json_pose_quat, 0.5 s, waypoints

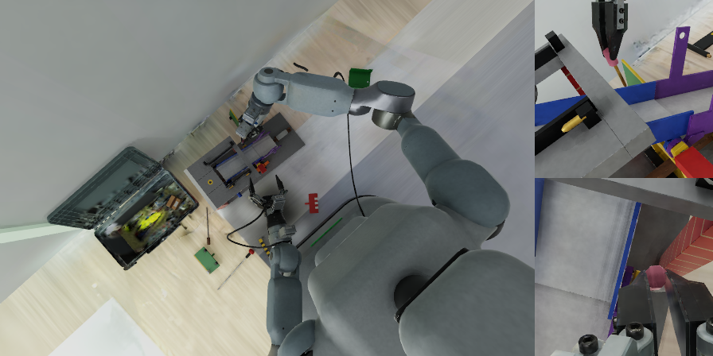R 510 -8 200, -7 50 -86, 97 25 7, 10. L 352 32 264, 85 -44 -28, -52 -76 -39, 100. Camera 294 68 1283, 4 -4 -100, -68 -74 0
{"right": {"position": [0.510, -0.008, 0.200], "rotation": [0.186, -0.586, -0.767, -0.185], "gripper": 0.010}, "left": {"position": [0.352, 0.032, 0.264], "rotation": [0.017, 0.722, -0.345, 0.600], "gripper": 0.100}}

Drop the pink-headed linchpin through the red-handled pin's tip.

{"right": {"position": [0.515, -0.006, 0.191], "rotation": [0.206, -0.611, -0.743, -0.180], "gripper": 0.000}, "left": {"rotation": [0.017, 0.721, -0.345, 0.600]}}
